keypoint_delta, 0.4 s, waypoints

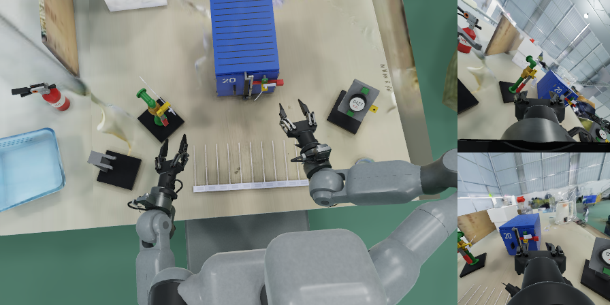R 185 1310 424, -27 34 90, 96 12 25, 62. L -170 1339 320, 14 21 97, 76 -64 3, 79. Camera 1492, 0 98 20, 100 0 0

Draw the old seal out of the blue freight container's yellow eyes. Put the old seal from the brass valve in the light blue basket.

R448505517509484508497489502 L494506507486487503517499501
